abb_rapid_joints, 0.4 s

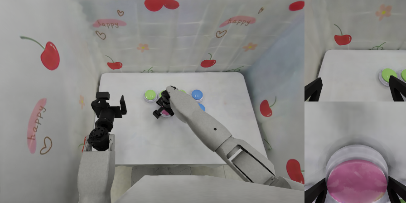R joints -17 -12 44 71 72 8 77, 486 -20 29, -1 0 -100, 71 71 -1, 79. L joints -31 3 3 -125 4 27 0, 441 244 295, 92 0 -39, 1 -100 1, 89. Torso joints -130. Base. Head 0 66. Camera 160 59 901, 40 1 -92, 0 -100 -1
T_ROB_R: MoveAbsJ [-16.6,-11.6,43.8,71.4,72.0,8.1,76.8], vmax, fine, tool0;
T_ROB_R: g_MoveTo 79.0;
T_ROB_L: MoveAbsJ [-31.3,2.6,2.7,-125.3,3.8,27.0,0.4], vmax, fine, tool0;
T_ROB_L: g_MoveTo 89.1;
Set_torso [-129.7];
Set_base [0.0,0.0,0.0];
Set_head [0.0,66.3];

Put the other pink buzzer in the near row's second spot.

T_ROB_R: MoveAbsJ [-16.7,-11.5,43.8,71.3,72.2,8.1,76.5], vmax, fine, tool0;
T_ROB_R: g_MoveTo 90.0;
T_ROB_L: g_MoveTo 89.0;
